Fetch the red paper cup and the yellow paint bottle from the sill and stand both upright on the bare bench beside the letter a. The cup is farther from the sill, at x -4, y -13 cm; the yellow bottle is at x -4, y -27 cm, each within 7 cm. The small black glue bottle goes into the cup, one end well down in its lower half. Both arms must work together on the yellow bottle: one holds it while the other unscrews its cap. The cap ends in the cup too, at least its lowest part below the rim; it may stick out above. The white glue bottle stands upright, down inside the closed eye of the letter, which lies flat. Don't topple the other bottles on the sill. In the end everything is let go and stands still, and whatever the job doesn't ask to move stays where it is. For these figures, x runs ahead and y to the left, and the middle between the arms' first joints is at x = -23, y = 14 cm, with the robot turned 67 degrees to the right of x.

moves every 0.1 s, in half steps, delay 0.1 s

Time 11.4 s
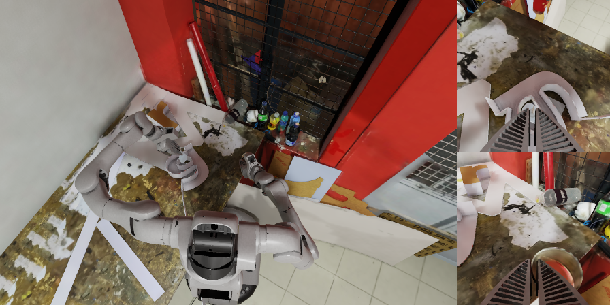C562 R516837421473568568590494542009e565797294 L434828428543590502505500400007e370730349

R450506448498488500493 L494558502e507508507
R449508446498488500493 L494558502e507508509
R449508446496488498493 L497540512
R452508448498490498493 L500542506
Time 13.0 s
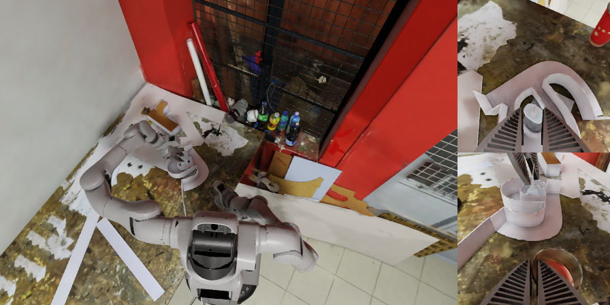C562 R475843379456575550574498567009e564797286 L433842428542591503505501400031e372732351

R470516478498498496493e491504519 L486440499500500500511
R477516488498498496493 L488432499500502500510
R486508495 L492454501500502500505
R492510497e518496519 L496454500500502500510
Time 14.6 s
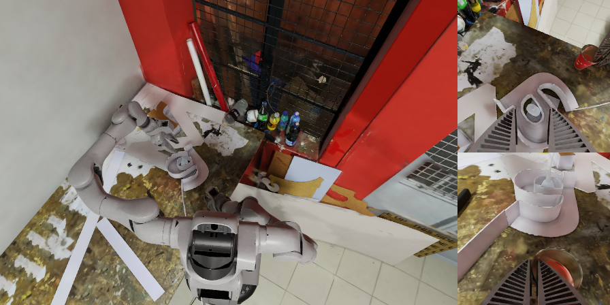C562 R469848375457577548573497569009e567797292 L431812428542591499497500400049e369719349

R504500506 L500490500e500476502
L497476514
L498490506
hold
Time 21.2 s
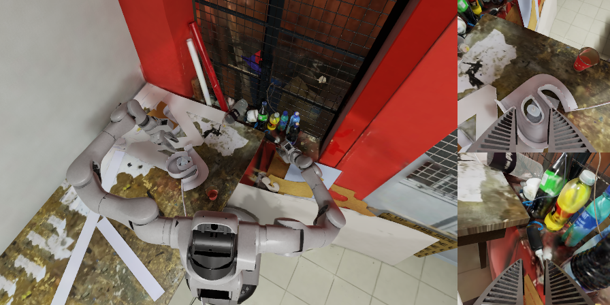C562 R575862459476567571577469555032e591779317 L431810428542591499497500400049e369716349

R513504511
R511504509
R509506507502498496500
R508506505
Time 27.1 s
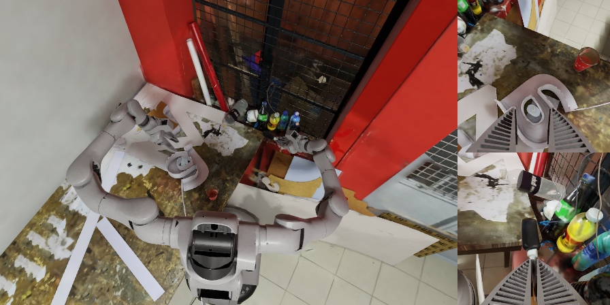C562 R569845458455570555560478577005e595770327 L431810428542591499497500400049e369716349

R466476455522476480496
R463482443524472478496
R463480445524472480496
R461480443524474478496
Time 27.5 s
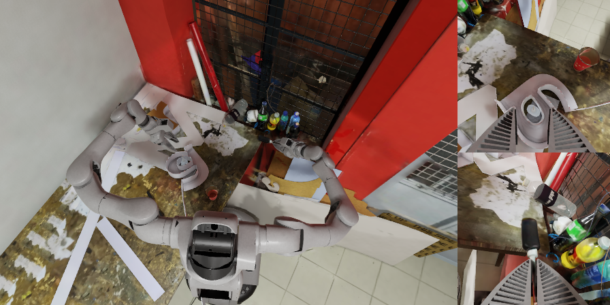C562 R561840449454566559542457580005e602767315 L431810428542591499497500400049e369716349

R461480445524474478496
R457482443522474478496e522478446
R457480445524474478496e518478450
R451492438522474478496
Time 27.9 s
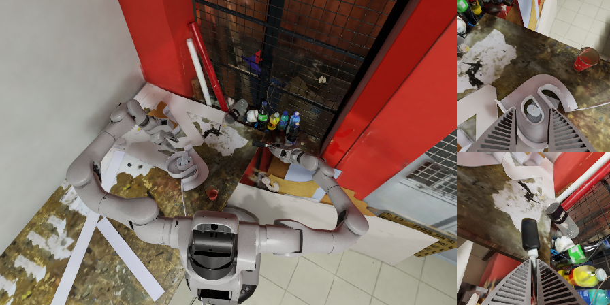C562 R555834442453562563523440577005e607762306 L431810428542591499497500400049e369716349

R453490440522474476496
R453482444522476476496
R453482446522476476496e513468463
R456484447524476474496e509472465
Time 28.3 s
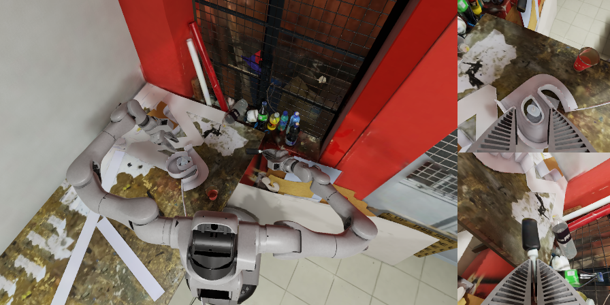C562 R546829432452559565499425566005e611755298 L431810428542591499497500400049e369716349

R451504434520478476496
R449498436520478476496
R451490444520476474496
R449502436518478474496
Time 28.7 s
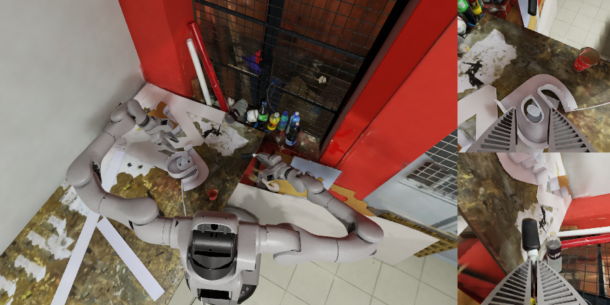C562 R536824423452555568475417550005e613748292 L431810428542591499497500400049e369716349

R448508432518478474496
R444510430516478475496e495506464
R445506436516480475496e493512464
R445494444518482474496
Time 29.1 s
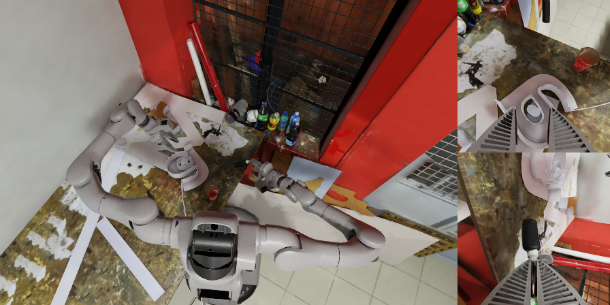C562 R525823411452554569449419529005e613747286 L431810428542591499497500400049e369716349

R448488450522480474496
R446488452522478474496e494514476
R446492448518480472496e490530473
R442482456520480474496
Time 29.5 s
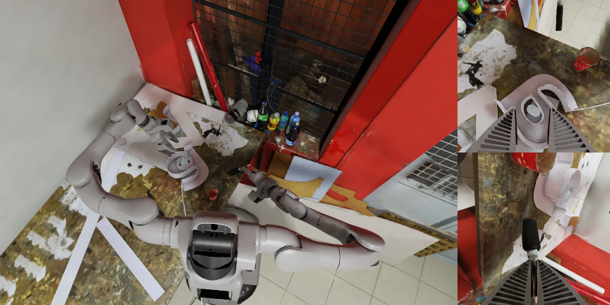C562 R515822401453554570431428509005e612749282 L431810428542591499497500400049e369716349

R443478460522480474496
R445476466524480474496e476552470
R441476467524480474496e467564463
R440488459520480472496
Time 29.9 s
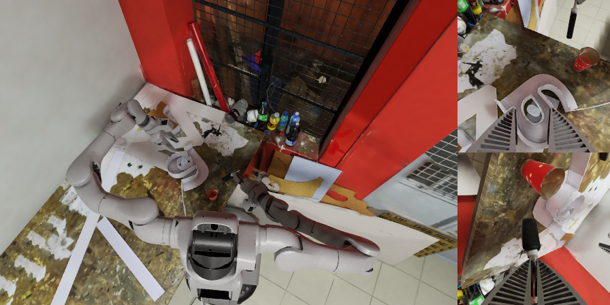C562 R505819393453553571419442490005e609756278 L431810428542591499497500400049e369716349

R441480465520480472496
R443480468522480472496e460558481
R443480468522480472496e454560482
R464488481511488485496
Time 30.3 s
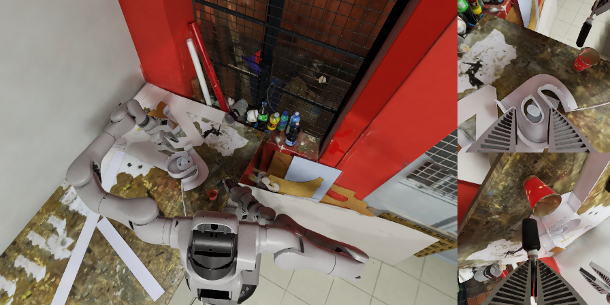C562 R492819382454554571411466469005e601768274 L431810428542591499497500400049e369716349

R469484490511490487496
R467490483515488481496
R465488483515488483496
R482488495509494491496
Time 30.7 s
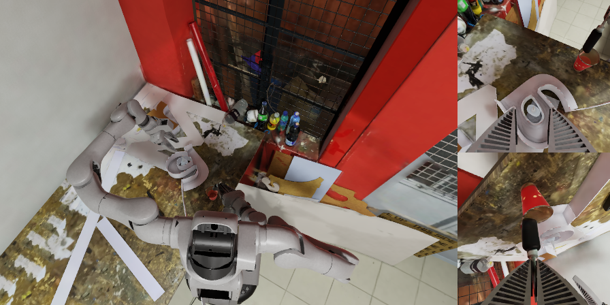C562 R486818379454554571411476461005e596774273 L431810428542591499497500400049e369716349

R486490497507496493496
R483492493509494491496
R483492493507494491496
R488492497505496492496
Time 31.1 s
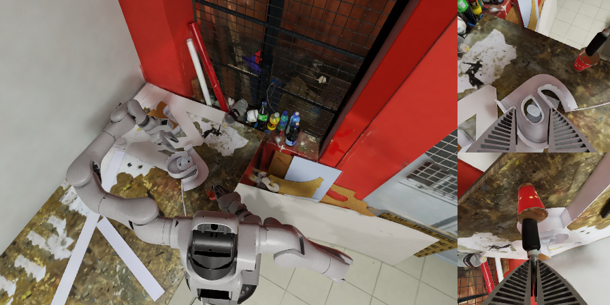C562 R482818376454553571412484455005e593778273 L431810428542591499497500400049e369716349

R490490501505496494496
R492490501508498495496
R494492498506498496496
R492494497504498496496
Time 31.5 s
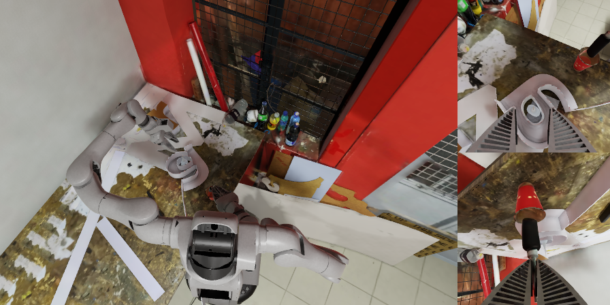C562 R480817375455553572413489453005e591780273 L431810428542591499497500400049e369716349

R492494499506498496496
R496492502506498496496
R500494504
R500494504
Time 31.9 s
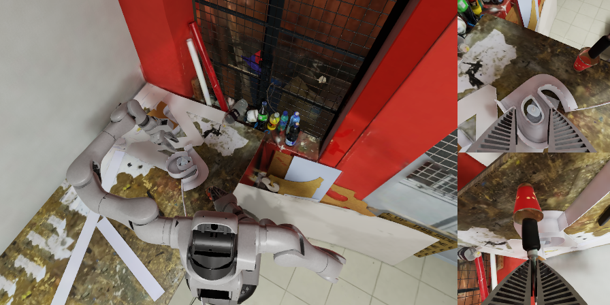C562 R479817374455553572413492451005e589781273 L431810428542591499497500400049e369716349

R500496504
R502494506
R502494506
R502496504
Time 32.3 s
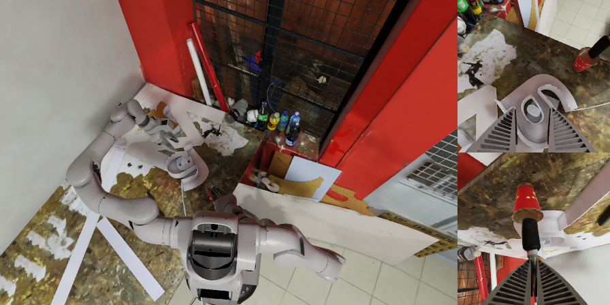C562 R479817374455553572413492451005e589781273 L431810428542591499497500400049e369716349

R502496504
hold
hold
hold
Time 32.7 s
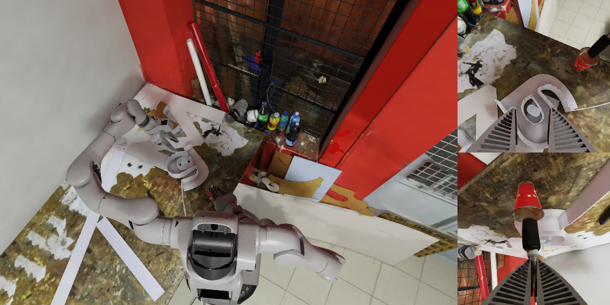C562 R479816375455552572413493451005e589781273 L431810428542591499497500400049e369716349

hold
R502528500
R504558500
R501574492
R499568492
R498548494
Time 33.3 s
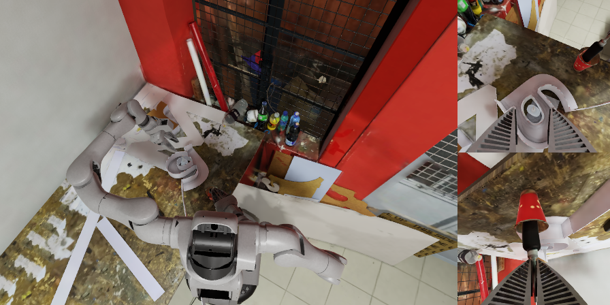C562 R480826375455552573413493451005e590780271 L431810428542591499497500400049e369716349

R498538496
R498534496
R498532496
R496526494
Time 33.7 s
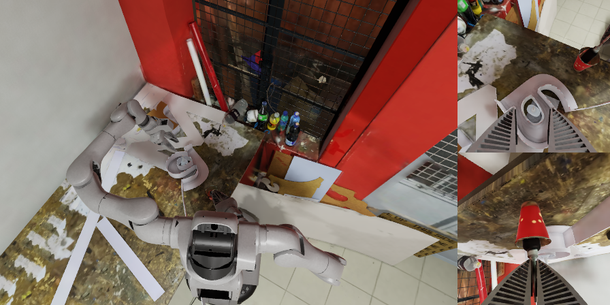C562 R480833375455552573413493451005e590779270 L431810428542591499497500400049e369716349

R496520494
R496516496
R496514496
R496512496
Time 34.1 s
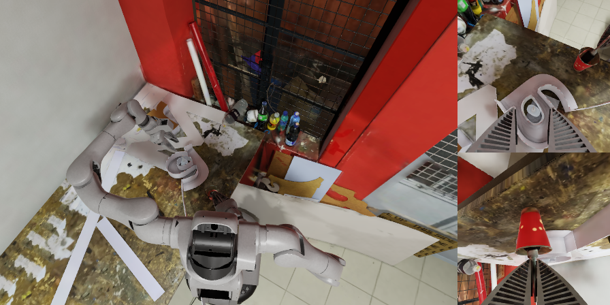C562 R480837375455552573413493451005e589780269 L431810428542591499497500400049e369716349

R498512496
R498514494
R496514494
R496510494
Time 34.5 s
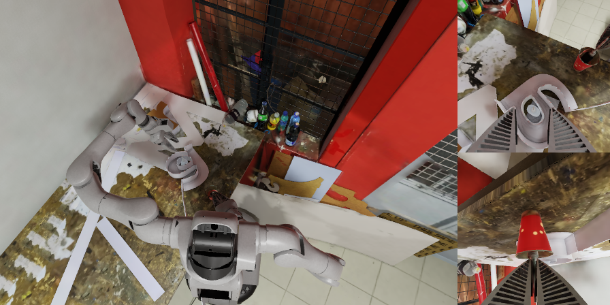C562 R480839375455552573413493451005e589780269 L431810428542591499497500400049e369716349

R496504496
R496502496
R496502496
R496504496
R496504496
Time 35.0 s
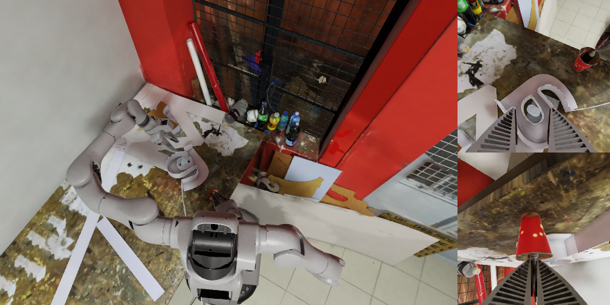C562 R480840375455552573413493451005e589780269 L431810428542591499497500400049e369716349

R498502496
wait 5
R500500500498500500516
R500500500498500500516
R500500500500500500513
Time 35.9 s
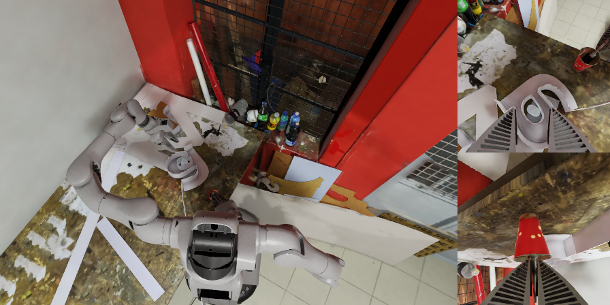C562 R479840374455553572413493451013e589780269 L431810428542591499497500400049e369716349

hold
hold
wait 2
R511490483496508506505
R519480466493518511505
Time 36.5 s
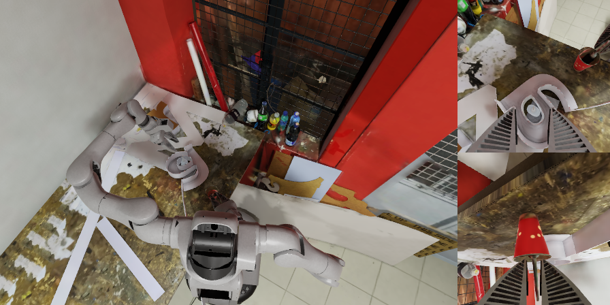C562 R480839374455552572413492452021e589779268 L431810428542591499497500400049e369716349

R529476456489524517505
R530476453488526521500
R539486487486528523500
R546492520486528527500
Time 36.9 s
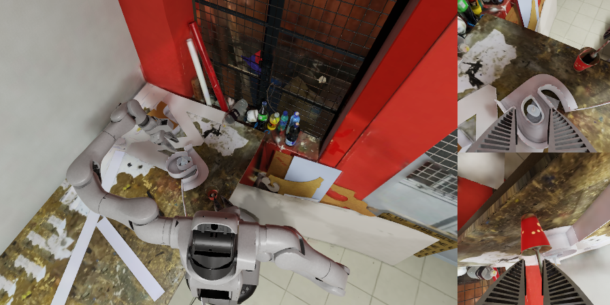C562 R486835368461552576408478468026e591774261 L431810428542591499497500400049e369716349

R549492538486528527500
R547494536486526527500
R545492538488526527506
R545496540488526529506
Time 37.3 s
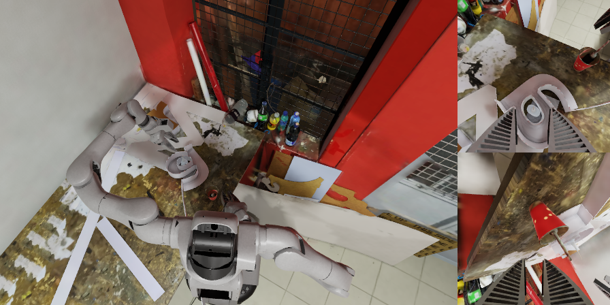C562 R495833376466552578410458489027e593772260 L431810428542591499497500400049e369716349

R546500542488526529505
R546502542488526529500
R546500544490528529500e487508493
R546500546490528527500e483514491
